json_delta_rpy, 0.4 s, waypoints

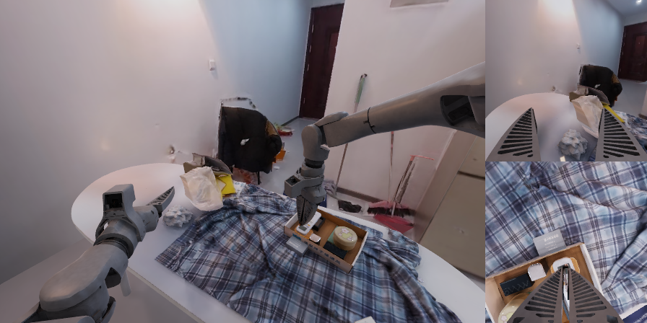R 419 -200 76, 1 0 -100, 90 44 1, 8. L 360 300 256, 97 15 -17, 15 -99 0, 119. Base. Camera -124 25 605, 89 0 -46, -1 -100 -1

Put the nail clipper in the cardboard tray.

{"right": {"position": {"x": 23.4, "y": -90.3, "z": -0.1}, "rotation": {"roll": -0.2, "pitch": -0.4, "yaw": 16.3}, "grip": 0.01}, "left": {"position": {"x": 0.1, "y": 0.0, "z": 0.1}, "rotation": {"roll": 0.0, "pitch": -0.1, "yaw": 0.0}}, "base": {"forward": -0.1, "left": 0.0, "turn_left": 0.0}}
